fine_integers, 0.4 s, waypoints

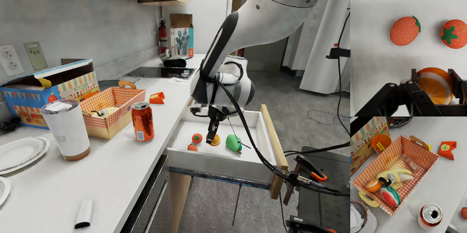R 531 -104 103, 20 -3 -98, 27 -96 8, 46. Camera 301 501 547, 49 -73 -47, -84 -54 -3
53112,-10386,10255,30413,4242,3054,4606

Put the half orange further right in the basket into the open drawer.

54960,-11883,7948,30016,4362,3425,551
